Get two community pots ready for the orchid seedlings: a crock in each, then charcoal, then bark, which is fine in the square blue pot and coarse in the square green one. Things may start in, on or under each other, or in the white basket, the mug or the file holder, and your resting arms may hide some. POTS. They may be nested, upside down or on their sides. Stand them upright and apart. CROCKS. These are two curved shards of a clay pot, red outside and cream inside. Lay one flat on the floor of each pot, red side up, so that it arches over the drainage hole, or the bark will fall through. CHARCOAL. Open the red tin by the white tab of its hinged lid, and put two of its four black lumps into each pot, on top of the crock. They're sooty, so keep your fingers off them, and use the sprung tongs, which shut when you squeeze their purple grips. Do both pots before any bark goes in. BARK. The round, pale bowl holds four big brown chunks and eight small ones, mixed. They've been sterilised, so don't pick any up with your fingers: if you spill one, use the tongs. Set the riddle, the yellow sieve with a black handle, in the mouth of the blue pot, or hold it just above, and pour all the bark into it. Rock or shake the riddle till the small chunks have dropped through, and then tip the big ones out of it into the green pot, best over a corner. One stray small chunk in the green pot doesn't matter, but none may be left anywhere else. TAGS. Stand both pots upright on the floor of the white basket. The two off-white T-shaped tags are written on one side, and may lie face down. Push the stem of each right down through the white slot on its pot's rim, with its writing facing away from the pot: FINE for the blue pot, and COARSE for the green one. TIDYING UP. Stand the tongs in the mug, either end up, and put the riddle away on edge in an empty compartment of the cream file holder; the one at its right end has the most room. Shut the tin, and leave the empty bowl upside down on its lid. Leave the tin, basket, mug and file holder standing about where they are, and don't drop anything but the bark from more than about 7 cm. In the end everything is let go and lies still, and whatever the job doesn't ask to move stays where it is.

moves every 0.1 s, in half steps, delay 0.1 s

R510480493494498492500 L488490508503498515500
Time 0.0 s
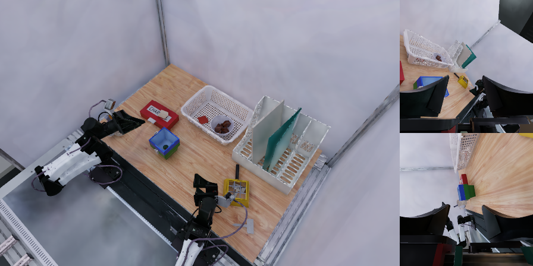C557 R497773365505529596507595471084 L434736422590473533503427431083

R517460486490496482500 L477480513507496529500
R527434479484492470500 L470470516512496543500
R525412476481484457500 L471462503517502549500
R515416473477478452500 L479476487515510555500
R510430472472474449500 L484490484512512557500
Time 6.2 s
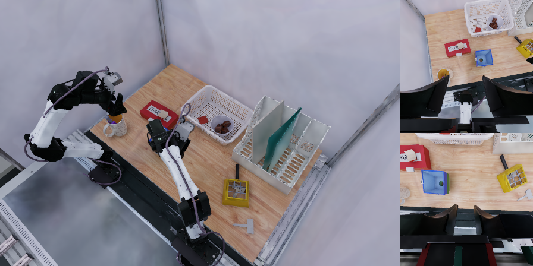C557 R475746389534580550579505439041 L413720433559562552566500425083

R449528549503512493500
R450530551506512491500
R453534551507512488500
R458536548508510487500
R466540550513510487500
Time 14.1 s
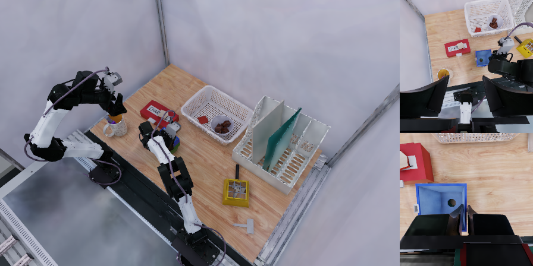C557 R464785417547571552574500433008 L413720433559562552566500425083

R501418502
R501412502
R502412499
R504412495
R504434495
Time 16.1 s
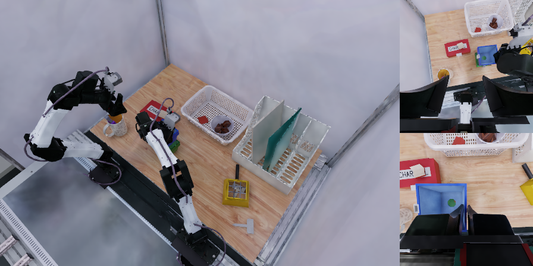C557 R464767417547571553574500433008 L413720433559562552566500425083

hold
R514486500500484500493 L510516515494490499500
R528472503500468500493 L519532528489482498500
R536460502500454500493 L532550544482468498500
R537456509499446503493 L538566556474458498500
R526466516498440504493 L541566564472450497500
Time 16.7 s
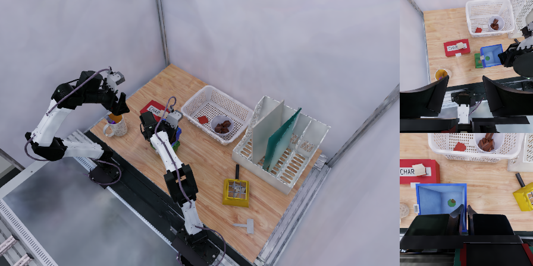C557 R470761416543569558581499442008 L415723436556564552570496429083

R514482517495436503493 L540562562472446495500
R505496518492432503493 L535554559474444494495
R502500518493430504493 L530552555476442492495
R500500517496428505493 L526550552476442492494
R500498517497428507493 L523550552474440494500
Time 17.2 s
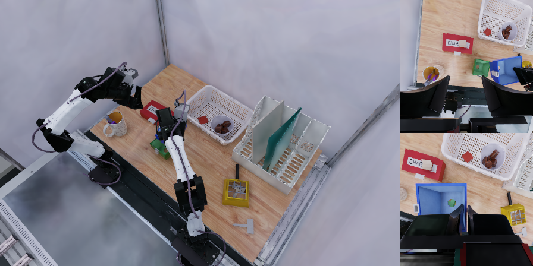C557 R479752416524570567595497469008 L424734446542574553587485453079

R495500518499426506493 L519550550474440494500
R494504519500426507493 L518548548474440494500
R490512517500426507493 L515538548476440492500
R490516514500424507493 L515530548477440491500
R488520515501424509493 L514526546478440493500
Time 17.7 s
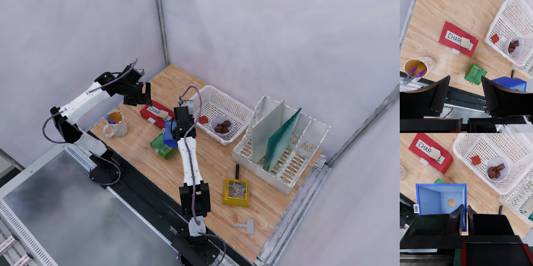C557 R485750417502572569600496502008 L431745454527583549596478484077

R487524513501424509493 L512528543477440494500
R486530512501424509493 L507532539473440496494
R485538510500424510493 L502534535472440497494
R484550508498422511493 L499536530471440500495
R484562508495422511493 L500538524468442500500
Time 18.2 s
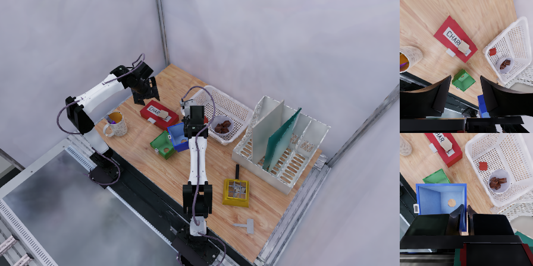C557 R490750417480572566593494536008 L438751463517589543595474518071

R482570510495422513493 L499538520468444500500
R481570508495424513493 L498538518466444499500
R480574506496424515493 L497538514466444499500
R481578503497424517493 L498538511464444500500
R478592500498424518493 L497542507463444499500
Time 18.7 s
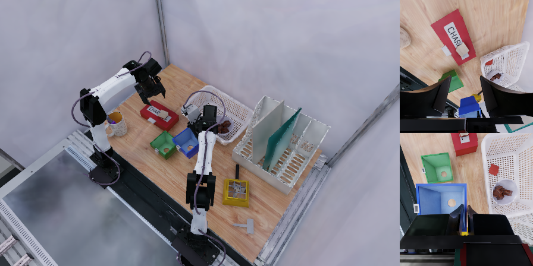C557 R494760418460576552574494567008 L443758471507595532584477550071

R476602497496426519493 L496542505463444499500
R472608495496438519493 L494544502463444499500
R468610495497448521493 L493542500464446500500
R465586495499462523493 L489532495470458501500
R464582490498474526493 L487538492468456502500
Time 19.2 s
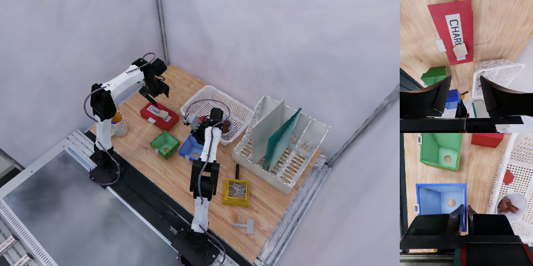C557 R496776419448578535548494587008 L447767475504598517565485575071

R467586491495484525493 L486544490467454501500
R469578494494490526493 L485552488470460501500
R470564499495492525493 L483556485476470504500
R470552499495494525493 L479554480482480505500
R471546496495494525493 L478552479485486506500
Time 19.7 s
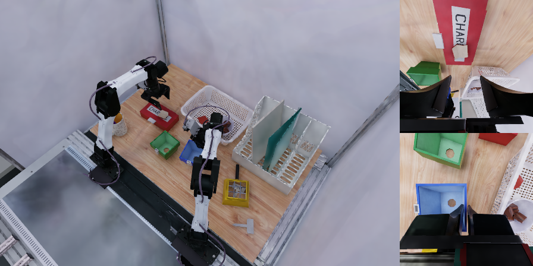C557 R495784419446578531543493590008 L448775477504600506549493587071

R468542493494494526493 L480542482486490505500
R470546491494494526493 L481526486489492505500
R469552490492494527493 L480518485489492505500
R469554487491494526493 L476516482487492506500
R469554487491494526493 L475516481487494506500
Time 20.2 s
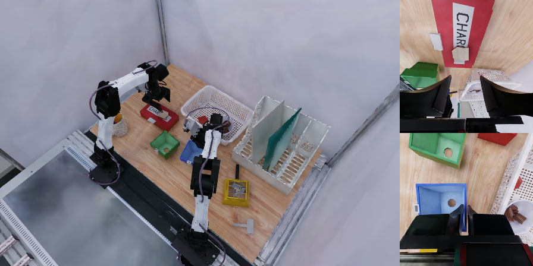C557 R495786419446578532542492590008 L449779477505600505546493589071

R471556489491494526493 L474516479487494509500
R469556490491494526493 L472516480487494509500
R471552489491494526493 L476514482488494508500
R469546487491496526493 L479510483490496507500
R468540485491496526493 L485506486492498506500
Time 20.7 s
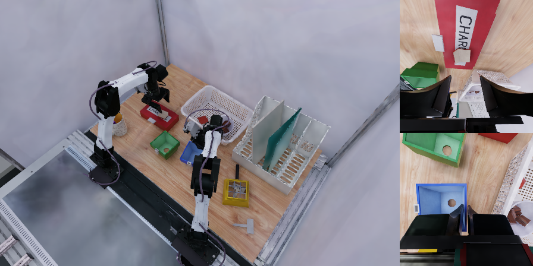C557 R495788420446578532542492590008 L447780476503600503544496590071

R468538485491496526493 L492502488
R468536485491496526493 L497500495
R468536485491496526493
R471532486491496526493
R474520491493496522493
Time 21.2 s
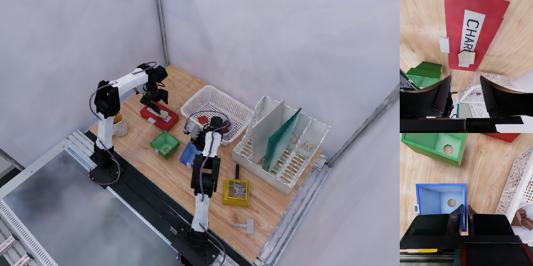C557 R495791419443576531542494590008 L445781475501600500543500590071

R476514490494496516493
R479510490495496511493
R487506492496496505493
R491504494
R494504495
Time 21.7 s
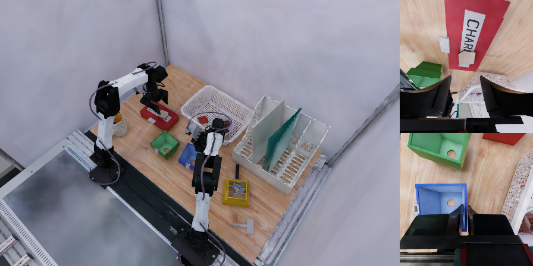C557 R493793418437572530542499591008 L445781475501600500543500590071

R494502495
R494502495
R495502496
R496502498
R496502498
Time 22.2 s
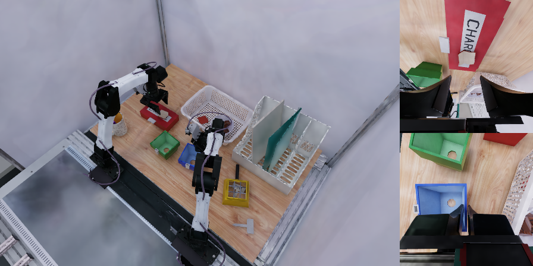C557 R493793418437571530542499591008 L445781475501600499543500590071

hold
hold
hold
hold
hold
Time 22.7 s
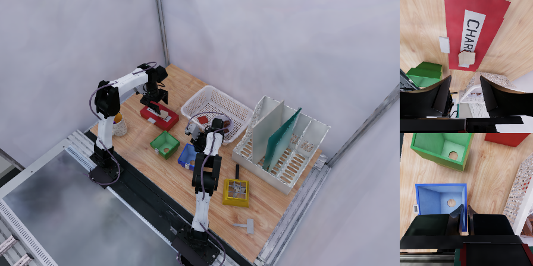C557 R492793418436571529541500591008 L445781475501600499543500590071

R503500501501502497519 L502512503
R503500501501502497519 L502528503
R509484496501502497517 L502544506
R522462497 L499558503
R532442498505504497500 L499558503
R536428502508504497500 L501552504
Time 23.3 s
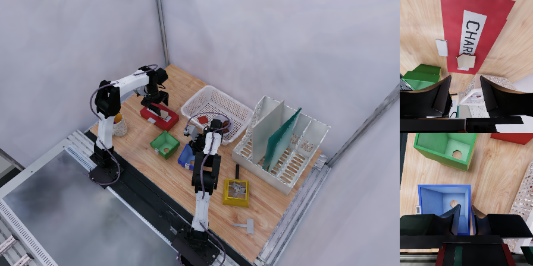C557 R490795416435572524539504592026 L445786475501600499543500590071

R539422505512504497500 L502542506
R537432509512504497500 L501530504
R532434507512504497500 L499524503
R528430510515504497500 L498524501
R528430513517504496500 L497524499
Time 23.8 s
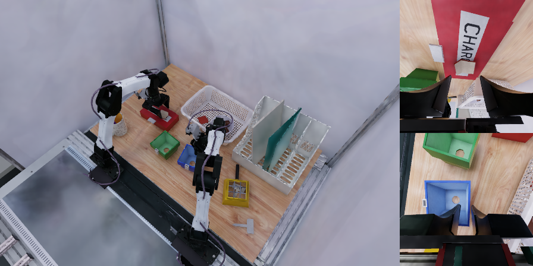C557 R493791414435573522539507592026 L446792476501600500543499590071

R529432511517506496500 L496526498
R531430513517506496500 L495524496
R531428513517506496500 L495524496
R529428514518504495500 L495522496
R526432514519504497500 L495518496
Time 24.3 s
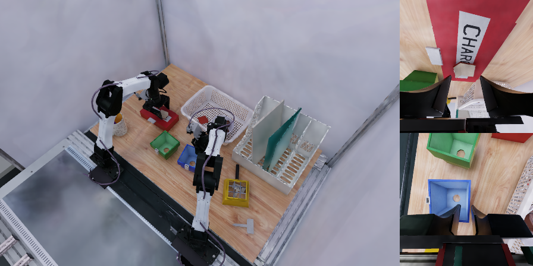C557 R494788414435573521539508592026 L446794476502600500543499590071

R525438515519504497500 L495516496
R525442515519506497500 L495514496
R523442516519506497500 L495512496
R523442516519506497500 L494512495
R523442516519506497500 L495510496
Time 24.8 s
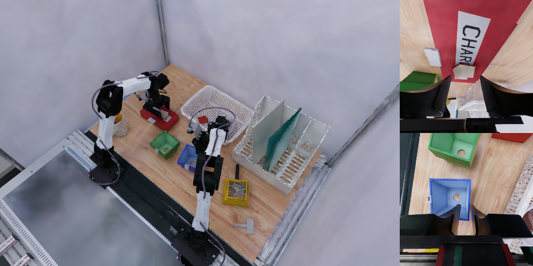C557 R495787413435573521539508592026 L446795476502600501543499590071

R520444515519506497500 L496506498
R513458515515504497500
R502478511509500499500
R497500507
R497512502
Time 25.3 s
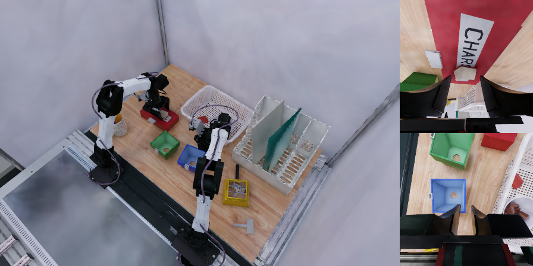C557 R498778415437572529541499591026 L446796475501600500543500590071

R497512502
R497512502
R497512502
R497512502
R498512501
R498510501
R500506500
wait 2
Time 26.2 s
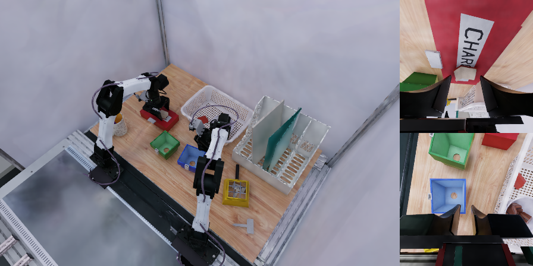C557 R498780415437572528541500591026 L446796475501600500543500590071

hold
L500500500500500500460
L500500500500500500460
L500500500500500500460
L500500500500498500460
L500500500500498500460
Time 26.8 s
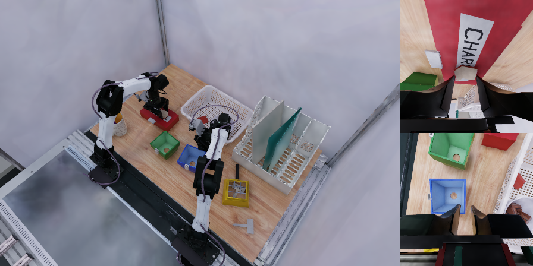C557 R498780415437572528541500591026 L446796475501600500543500590052

L500500500500498500460
L500478500
L499456498
L499428498
L501402502
L503412505
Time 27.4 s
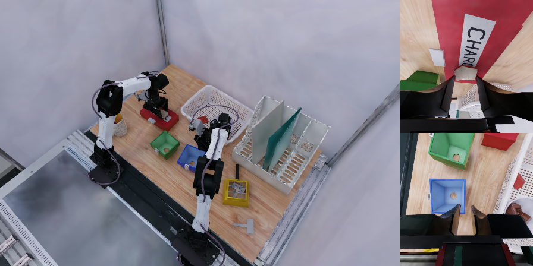C557 R498780415437572528541500591026 L445793475500600498543501590052

L499436498
L494462492
L496466493
L500466500
L501466502505500497490
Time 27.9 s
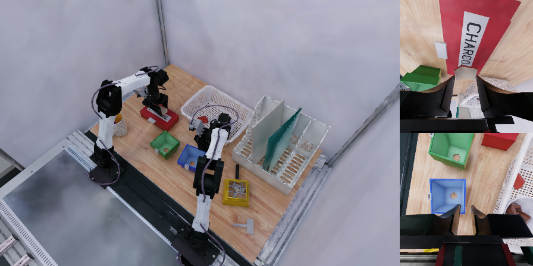C557 R498780415437572528541500591026 L445788475499600497543503590052

L503466505507500496490
L503470505507500496490
L503480505505500497490
L501492502
hold
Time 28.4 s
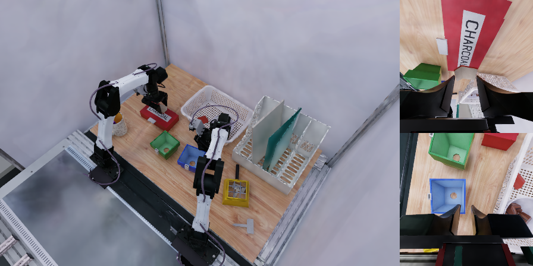C557 R498780415437572528541500591026 L446783475501600500543499590052

L500508500
L500506500
L500506500
L500506500
L500506500
L500506500
L500506500
L500506500
R499480491492512506500 L508496483508506494490
R499462481486522512500 L517486464515514490490
R501444473478532517500 L525474447525522480490
R504428466474540522500 L536456442535530474490
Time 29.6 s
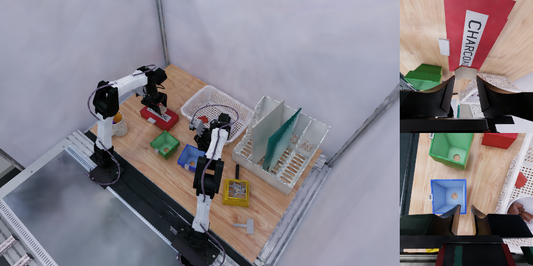C557 R497779415436572528544504590026 L445784472502600501545498590052

R506420462471544525500 L543452449542534469490
R508418466472546526500 L542458459544536468490
R506418467470544527500 L541468467543536471490
R505420468470544527500 L539474471543536471490
R505422468470544530500 L541472475545536470490
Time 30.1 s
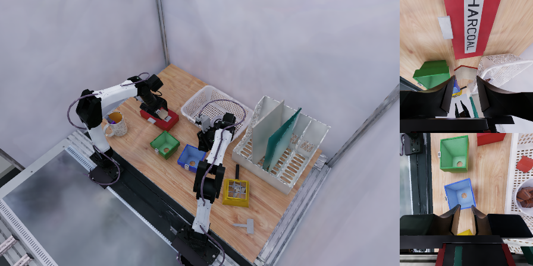C557 R499770409434568533562523575026 L449776460520596518558473577052

R504424466470544530500 L541470475547536470490
R505424468470542530500 L542466476547536470490
R504422471470542530500 L543466478549536469490
R503424472470540530506 L541466482548536467490
R501426470468540531506 L541466482548536467490
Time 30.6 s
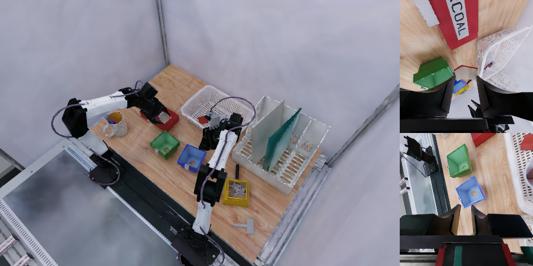C557 R501760404432564537572546552027 L453772451540586531565449556052

R500428468468540531511 L541462482550536466490
R500428468469540533507 L545458477550538466490
R501428470469540533511 L545458474549538465490
R500428471471538532507 L545454474549538465490
R499430474469538533511 L544454472547538463490
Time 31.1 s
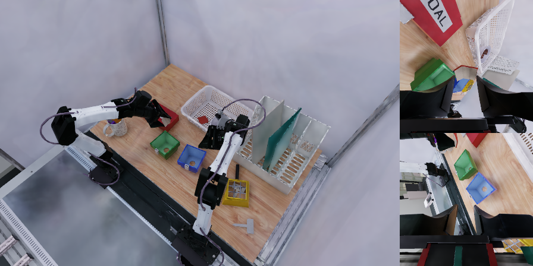C557 R502752399431559542571566525042 L456768445559570539564429530052

R498432475469538533507 L545452470549540462490
R498432475469536533511 L544450465549540462490
R497434478470536535507 L545446462549540462490
R495436479470536535511 L543444461550540459490
R495438479469536536507 L543442461550540459490
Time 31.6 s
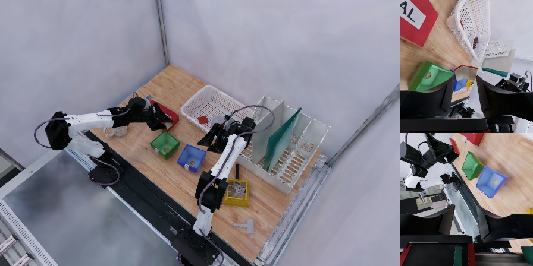C557 R502744395430554546560580498058 L460765439577551539555417501052

R491442480469534536511 L540442459550542459490
R491446480465534538507 L538438457551542458490
R488454482464534539508 L536436454550542456490
R486460483462534540500 L534434450552542455490
R482466488463532542500 L533432446552542455490
